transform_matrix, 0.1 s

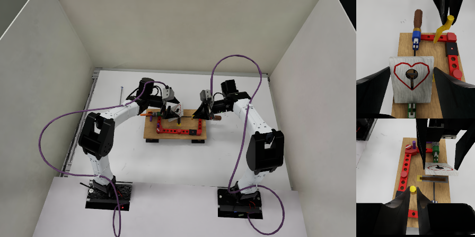R 331 -81 195, -10 95 -29, 99 10 -1, 10. L 390 3 152, 3 -96 -27, -100 -3 -1, 76. Camera -108 -23 984, 47 2 -88, 5 -100 0
right matrix: -0.023 0.995 -0.102 0.331 0.291 0.104 0.951 -0.081 0.956 -0.008 -0.292 0.195; gripper: 0.010
left matrix: 0.004 -0.999 0.033 0.390 -0.268 -0.033 -0.963 0.003 0.963 -0.005 -0.268 0.152; gripper: 0.076

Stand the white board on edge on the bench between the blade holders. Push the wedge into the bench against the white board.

right matrix: -0.022 0.995 -0.102 0.331 0.292 0.104 0.951 -0.080 0.956 -0.009 -0.293 0.195; gripper: 0.000
left matrix: -0.002 -1.000 0.029 0.390 -0.266 -0.028 -0.964 0.000 0.964 -0.010 -0.266 0.152; gripper: 0.074
